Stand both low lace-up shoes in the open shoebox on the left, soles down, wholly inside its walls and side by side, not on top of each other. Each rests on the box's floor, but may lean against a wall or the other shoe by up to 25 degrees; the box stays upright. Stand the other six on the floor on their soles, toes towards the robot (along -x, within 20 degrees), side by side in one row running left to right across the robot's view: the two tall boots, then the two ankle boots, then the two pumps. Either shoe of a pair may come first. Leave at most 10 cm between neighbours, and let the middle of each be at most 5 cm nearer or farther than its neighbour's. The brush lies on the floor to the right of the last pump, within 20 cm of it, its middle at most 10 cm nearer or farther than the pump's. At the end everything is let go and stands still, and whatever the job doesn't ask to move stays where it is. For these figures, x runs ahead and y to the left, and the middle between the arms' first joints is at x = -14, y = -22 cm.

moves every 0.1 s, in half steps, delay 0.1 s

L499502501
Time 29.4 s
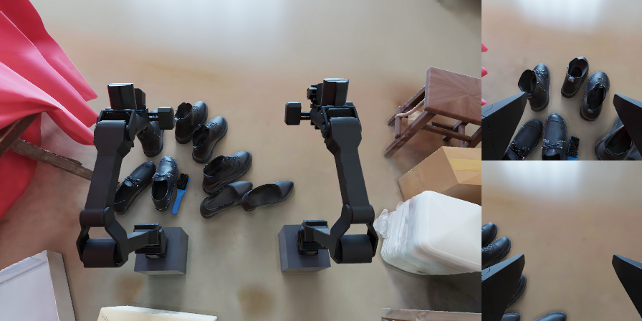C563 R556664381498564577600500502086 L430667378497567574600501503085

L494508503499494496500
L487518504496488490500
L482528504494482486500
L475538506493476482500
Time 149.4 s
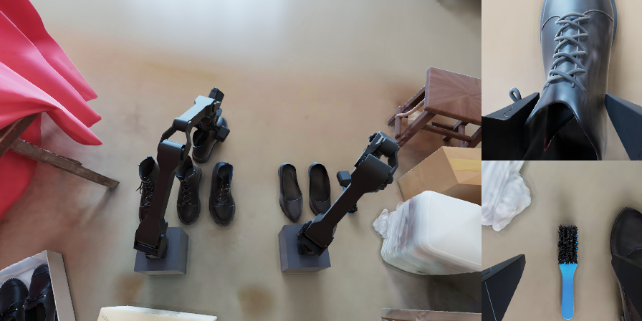C563 R616743341508593463400507497085 L464750415485597520587523456059

L499502499500500500460
hold
hold
hold
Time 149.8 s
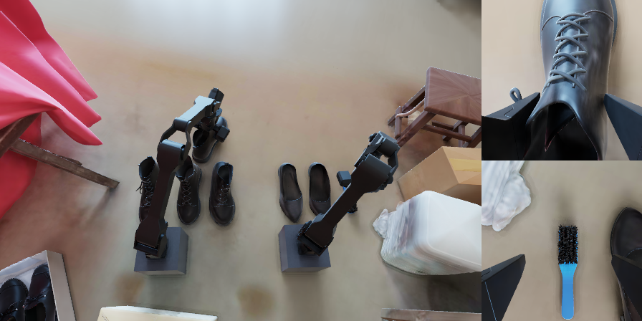C563 R616743341508593463400507497085 L464751415485597520587523456059

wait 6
L501470499
L500438497
L493424507497506497490
L485424513494512494490
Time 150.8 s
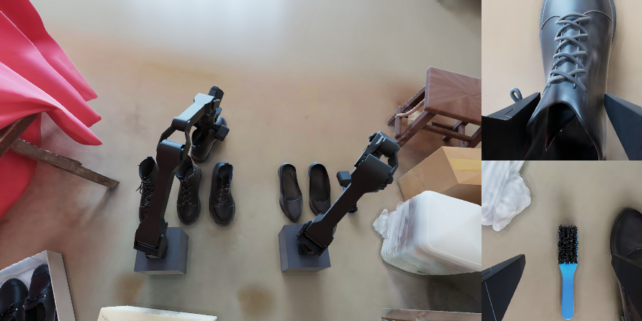C563 R616743341508593463400507497085 L463745414484597517587522455058

L489452514492546503490
L496482504490578516490
L504496501490596518490
L503496503490596518490
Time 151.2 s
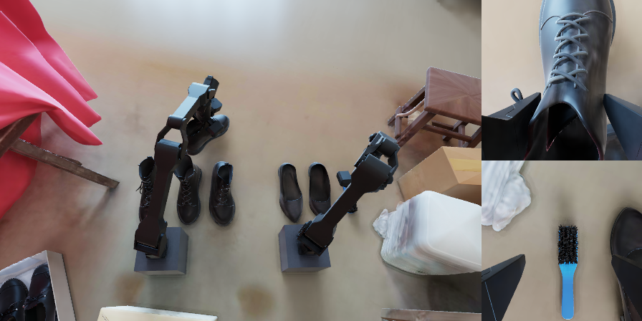C563 R616743341508593463400507497085 L462738416487598515563520425057

L501490504490594518490
L501490504492594520490
L501490504493594518490
L500494503492594520490
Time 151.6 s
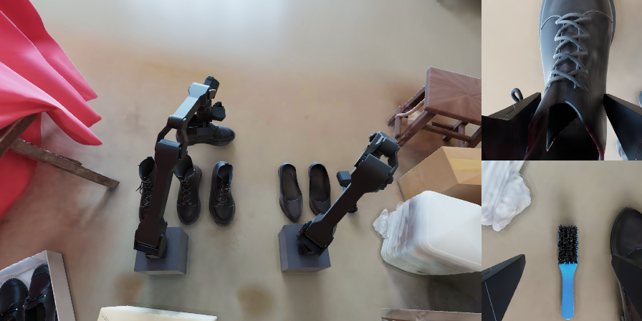C563 R616743341508593463400507497085 L462739416488598515502515401057

L501490504496558510490
L501492504500518503490
L503492503
L503490503
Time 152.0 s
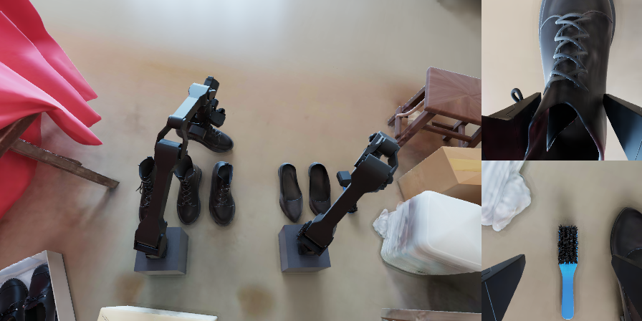C563 R616743341508593463400507497085 L462739416488598515469511406057

L500490503
L501490504
L501494501
hold
